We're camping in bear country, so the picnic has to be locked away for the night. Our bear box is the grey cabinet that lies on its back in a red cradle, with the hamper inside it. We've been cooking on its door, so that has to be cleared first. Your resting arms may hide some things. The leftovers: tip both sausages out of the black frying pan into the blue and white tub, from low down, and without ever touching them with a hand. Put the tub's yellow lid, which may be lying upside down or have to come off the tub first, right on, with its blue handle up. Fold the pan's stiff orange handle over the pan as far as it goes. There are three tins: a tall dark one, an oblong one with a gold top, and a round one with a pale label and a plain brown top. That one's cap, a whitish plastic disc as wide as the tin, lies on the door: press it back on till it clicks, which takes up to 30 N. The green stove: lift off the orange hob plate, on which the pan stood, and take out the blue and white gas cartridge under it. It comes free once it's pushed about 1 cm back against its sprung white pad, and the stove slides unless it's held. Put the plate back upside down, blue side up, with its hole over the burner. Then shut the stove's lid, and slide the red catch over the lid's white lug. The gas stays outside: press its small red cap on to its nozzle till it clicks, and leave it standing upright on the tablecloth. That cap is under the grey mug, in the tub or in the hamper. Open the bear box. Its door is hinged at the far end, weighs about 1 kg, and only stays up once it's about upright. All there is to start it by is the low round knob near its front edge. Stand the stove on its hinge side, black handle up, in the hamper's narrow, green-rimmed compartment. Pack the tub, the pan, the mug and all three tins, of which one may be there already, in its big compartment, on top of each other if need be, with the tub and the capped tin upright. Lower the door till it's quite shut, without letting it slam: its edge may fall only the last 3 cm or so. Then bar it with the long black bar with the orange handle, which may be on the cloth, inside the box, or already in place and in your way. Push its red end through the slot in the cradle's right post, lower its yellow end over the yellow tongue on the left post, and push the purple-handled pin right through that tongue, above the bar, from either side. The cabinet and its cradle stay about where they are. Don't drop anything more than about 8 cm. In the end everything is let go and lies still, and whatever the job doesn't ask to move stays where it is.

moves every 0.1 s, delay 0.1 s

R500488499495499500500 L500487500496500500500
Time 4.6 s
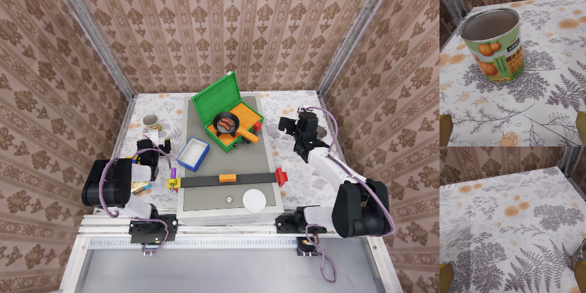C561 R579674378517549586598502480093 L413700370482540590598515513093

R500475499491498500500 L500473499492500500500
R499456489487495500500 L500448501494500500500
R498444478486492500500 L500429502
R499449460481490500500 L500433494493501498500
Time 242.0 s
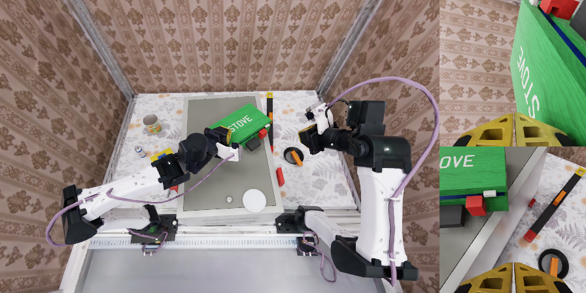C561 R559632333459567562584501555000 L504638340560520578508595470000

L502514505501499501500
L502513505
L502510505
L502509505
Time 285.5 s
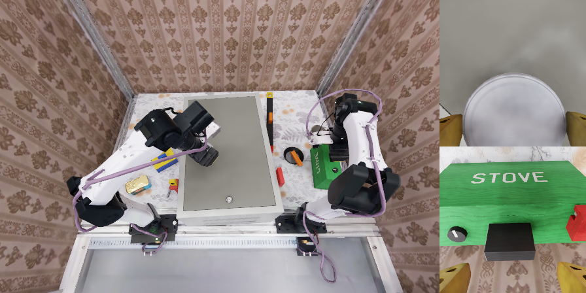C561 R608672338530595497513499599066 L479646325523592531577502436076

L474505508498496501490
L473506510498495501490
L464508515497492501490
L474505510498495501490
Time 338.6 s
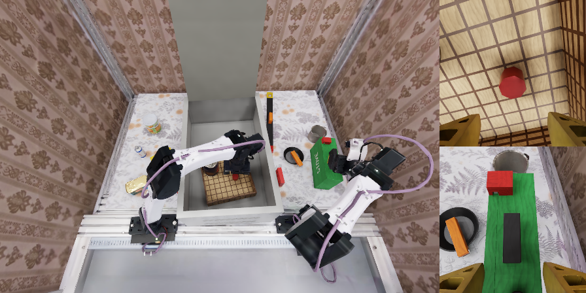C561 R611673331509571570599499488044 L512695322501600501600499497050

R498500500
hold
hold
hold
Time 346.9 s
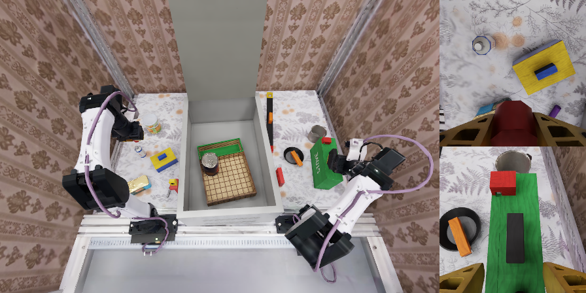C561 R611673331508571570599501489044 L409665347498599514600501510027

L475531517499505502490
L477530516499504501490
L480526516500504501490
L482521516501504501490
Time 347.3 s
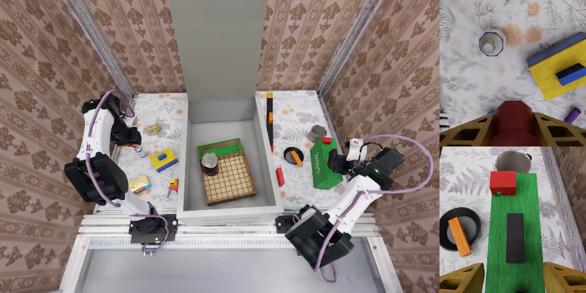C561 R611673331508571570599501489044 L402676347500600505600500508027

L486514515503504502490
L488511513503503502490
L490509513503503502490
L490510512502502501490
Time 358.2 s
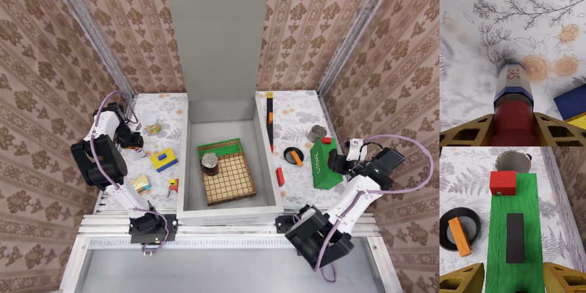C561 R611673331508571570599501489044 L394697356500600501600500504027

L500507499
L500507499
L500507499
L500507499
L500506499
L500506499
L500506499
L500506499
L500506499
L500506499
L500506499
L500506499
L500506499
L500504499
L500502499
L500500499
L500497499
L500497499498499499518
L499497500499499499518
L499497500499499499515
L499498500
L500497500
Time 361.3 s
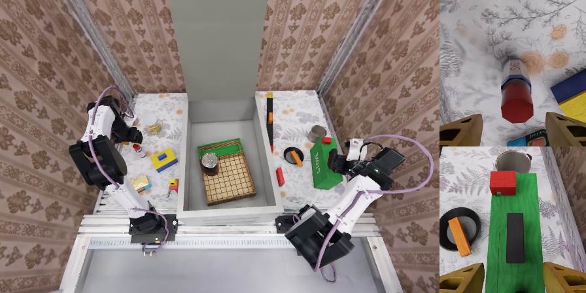C561 R611673331508571570599501489044 L394688357501600502600499497048

L532477493509525494506
L535483493509527494500
L535486494509527494507
L534487496510527494505
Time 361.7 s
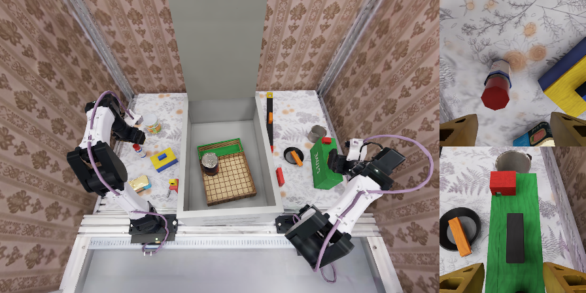C561 R611673331508571570599501489044 L400683355506599509597497475055

L533487498511527494508
L533489499513527494506
L533493498514527495531
L532496498515527495529
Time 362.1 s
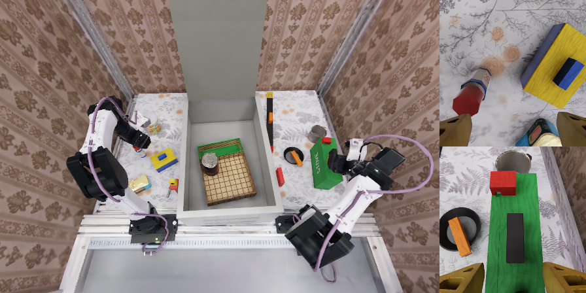C561 R611673331508571570599501489044 L407682353513598511588494453071

L532503497516528496514
L531509497517528496500
L529516496515525496500
L525516498513521496500
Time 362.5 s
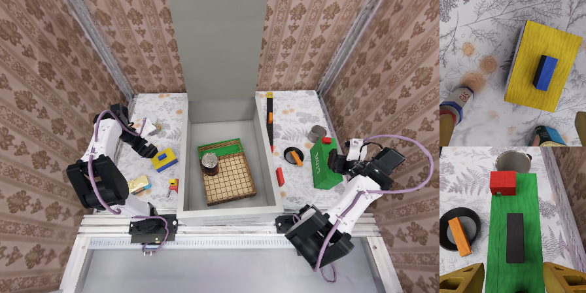C561 R611673331508571570599501489044 L415687348520597514574495433092

L521513502512517497500
L518509503512515497500
L515503505511511498500
L514500504510509498500
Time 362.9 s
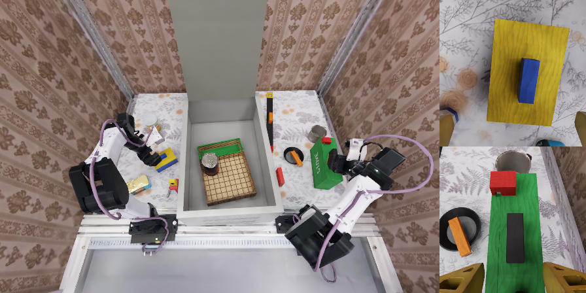C561 R611673331508571570599501489044 L418694345524596515564496423092

L514499504509508497500
L514500502507508497500
L514500502506507497500
L514500501506507497500
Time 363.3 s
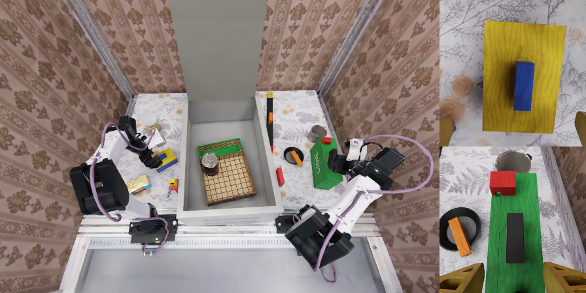C561 R611673331508571570599501489044 L419697345525596516560498420092

L514501500506506497500
L514502500506506496500
L513498502506505497500
L511494504506505497500
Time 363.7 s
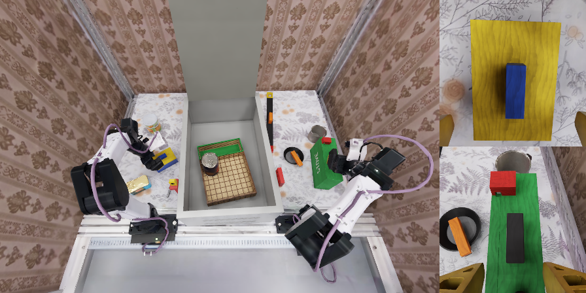C561 R611673331508571570599501489044 L421699343526595515558497418092

L511492505506504497500
L510493504506503497500
L510493504506503497500
L510493504506503497500
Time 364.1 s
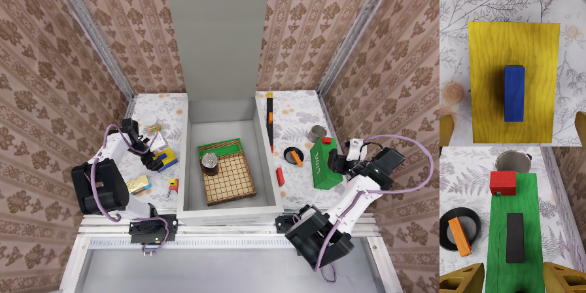C561 R611673331508571570599501489044 L421699344526595515557498418092

L509494503505503497500
L506496502503502498500
L503499501
hold
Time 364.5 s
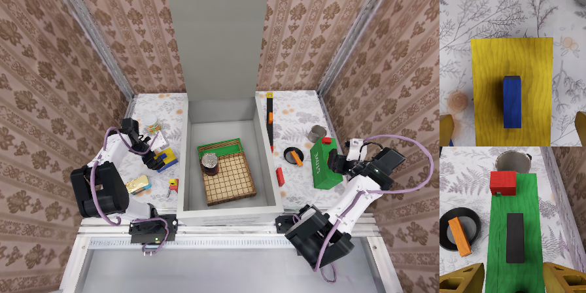C561 R611673331508571570599501489044 L423698345529594519555500416092

hold
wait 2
L500504500
L501509501501500501500
L502515502
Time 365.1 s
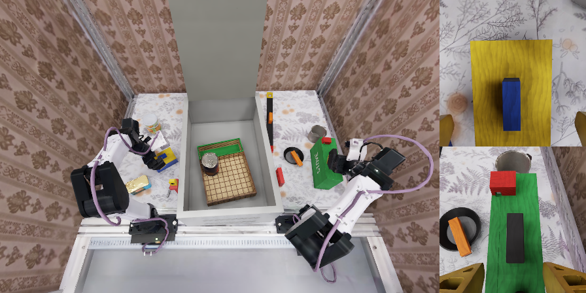C561 R611673331508571570599501489044 L424698345529594519554500416092

L502519504
L500513506
L499514507
L499516506
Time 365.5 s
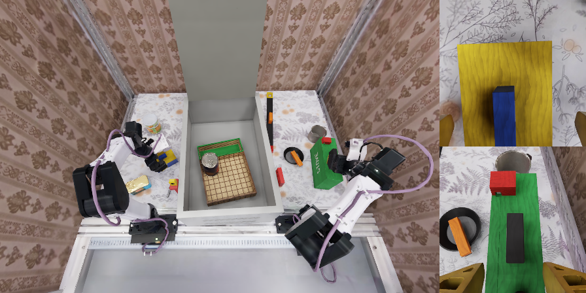C561 R611673331508571570599501489044 L425702345529593521553502415092

L499517503
L499518502497498500500
L499517503496498500500
L500517503496498500500
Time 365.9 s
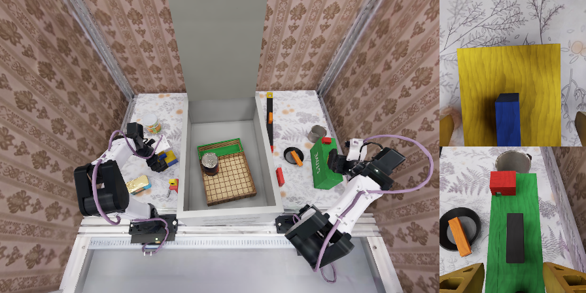C561 R611673331508571570599501489044 L425704346529593522552504415092

L500516502496498500500
L499516501496498500500
L499517500496497500500
L499515500495497500500
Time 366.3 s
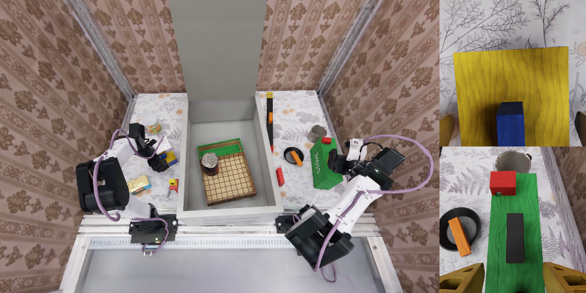C561 R611673331508571570599501489044 L426707347529593522551504414092

L499513499495497500500
L498510500496497500500
L498509500496497500500
L498509499496497500500
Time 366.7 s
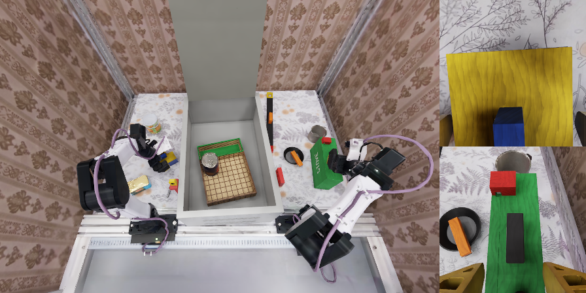C561 R611673331508571570599501489044 L426708347530593521551503414092

L498509499496497500500
L498507499497497500500
L498504500
L498502500
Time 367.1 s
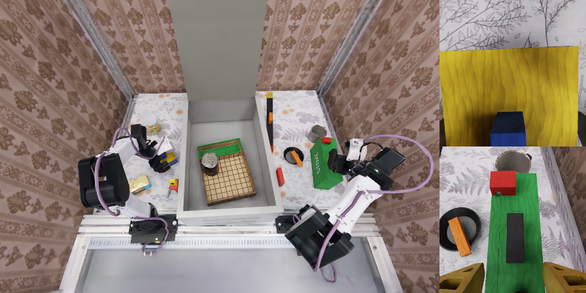C561 R611673331508571570599501489044 L426710346530593519553501415092

L498501500
L498501499
L498501499
L498501499
hold
L499501500499500501460
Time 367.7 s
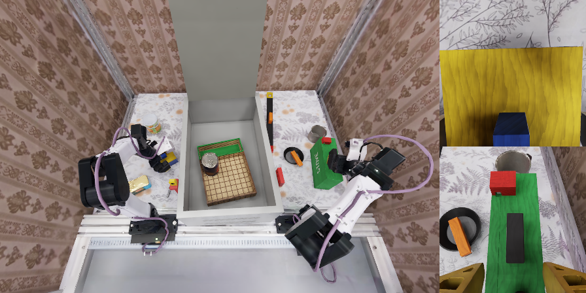C561 R611673331508571570599501489044 L426710347530594519554501416092

L499500500499501501460
L499500500500501500460
L499500500500500500460
L500500500500501500460
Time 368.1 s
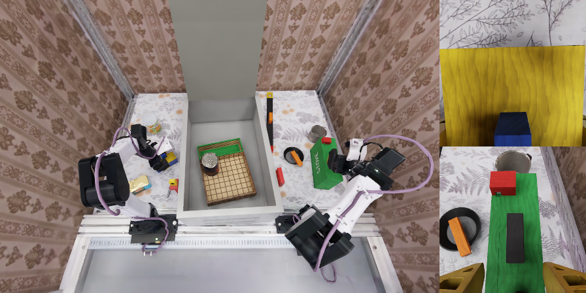C561 R611673331508571570599501489044 L426710347529594519554501416074

L501490499498501499490
L502481499496501499490
L500459500499501500490
L499439499503501500490
L497425496506501500490
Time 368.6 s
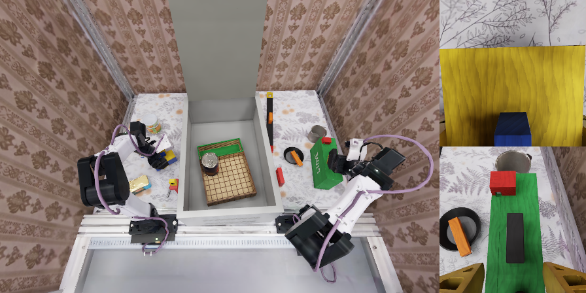C561 R611673331508571570599501489044 L425706348529594517554499416074

L498414492509502501490
L497412489509502501490
L497414486508501501490
L501417483507501501490
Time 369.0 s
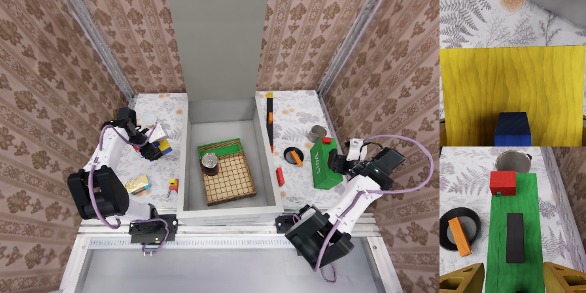C561 R611673331508571570599501489044 L424683350527593526553509416074

L505418481507501501490
L518421479507501501490
L529425476507501501490
L540441474505502499490
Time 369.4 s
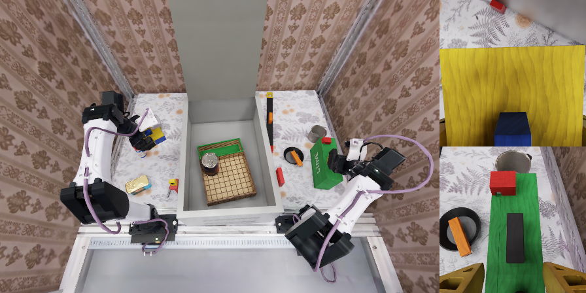C561 R611673331508571570599501489044 L425660350524591533552517416074

L543455474503501498490
L540465475501500498490
L526473481502498498490
L526476485503497497490
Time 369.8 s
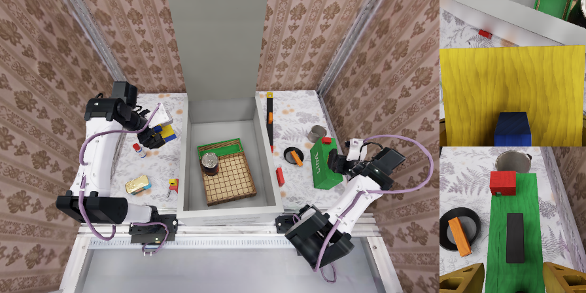C561 R611673331508571570599501489044 L439650345527591531546517413074

L530481486502497497490
L539480485502500497490
L530480488503499496490
L527482491503498496490
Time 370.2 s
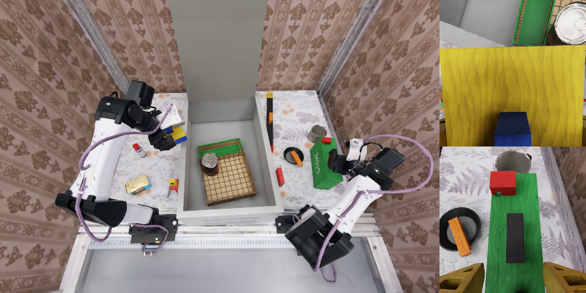C561 R611673331508571570599501489044 L451648341528591529543515411074

L530486492501498497490
L539487492501500497490
L531487494501499496490
L529488495501498496490
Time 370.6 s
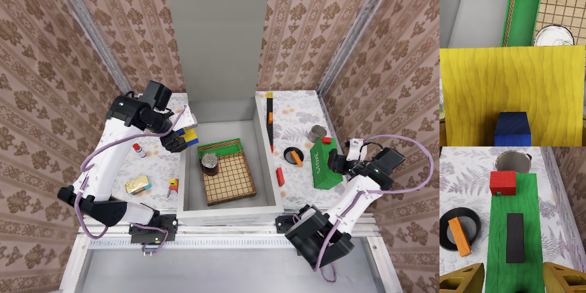C561 R611673331508571570599501489044 L462647338530592526539512409074

L531486496502498496490
L540486495501500496490
L531487496502500495490
L530487497502499495490
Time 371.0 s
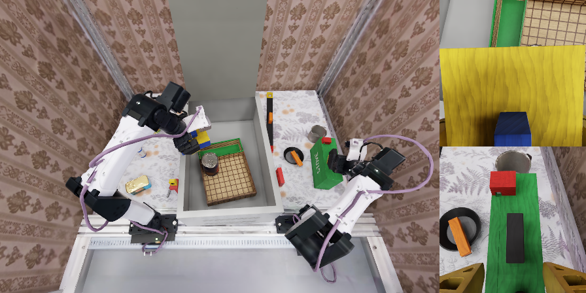C561 R611673331508571570599501489044 L473647336531592522537510407074

L533486496502499495490
L542484496502501494490
L533486496502501494490
L531490497502500494490
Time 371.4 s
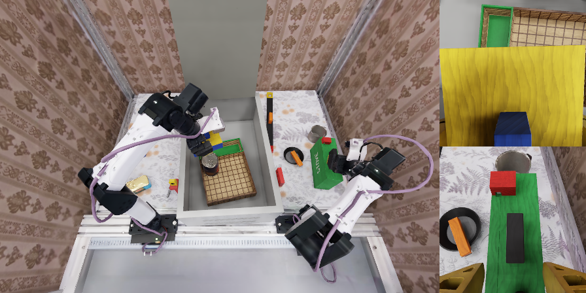C561 R611673331508571570599501489044 L484647334533593519534507406074

L534492497503501493490
L543493498503502492490
L537490501504502492490
L534497504504501492490
